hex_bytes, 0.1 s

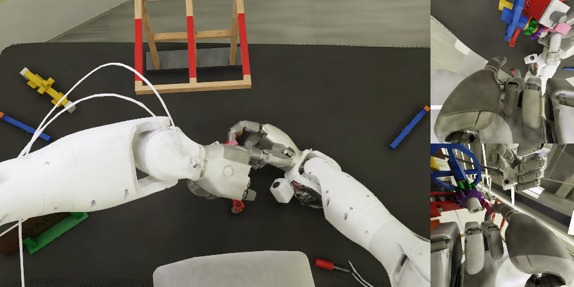R 39 853 287, -87 -44 -23, 41 -39 -82, 9, tips -44 -83 192, -42 -97 193, -28 -73 100, -8 -77 94, 10 -85 84. L 28 823 185, 10 99 11, 99 -11 7, 33, tips -51 72 195, -49 113 193, -28 77 99, -7 79 94, 11 85 83. Camera 1015, 0 95 32, 100 0 0

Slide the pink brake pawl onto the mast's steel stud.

80D7FC80181280F81CBDC8008008008008008008008008008008008008008008008008008008008008009FD800800800800800800800800800800800800800800800
